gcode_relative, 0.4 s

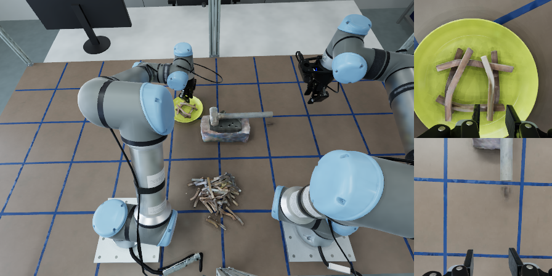R 438 -351 286, 1 3 -100, 100 6 1, 42. L 616 151 80, 0 0 -100, 89 -47 0, 31. Camera -130 40 975, 49 2 -87, -1 -100 -3

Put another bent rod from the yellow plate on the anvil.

T1 G91 G1 X0.0 Y0.0 Z0.0 A0.0 B0.0 C0.0 S42.2
T2 G91 G1 X2.0 Y4.1 Z-7.4 A0.0 B0.0 C0.0 S29.9
